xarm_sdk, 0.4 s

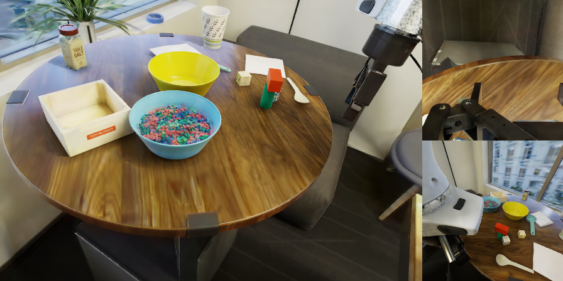R 405 -52 85, 7 18 -98, -8 98 17, 87. Camera 423 516 397, 34 -67 -66, -85 -52 10
arm.set_servo_cartesian([404.9, -51.6, 85.1, 170.1, 4.9, -176.1])
arm.set_gripper_position(847)

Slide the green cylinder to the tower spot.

arm.set_servo_cartesian([463.4, -57.2, 116.3, 172.5, 2.3, -196.3])
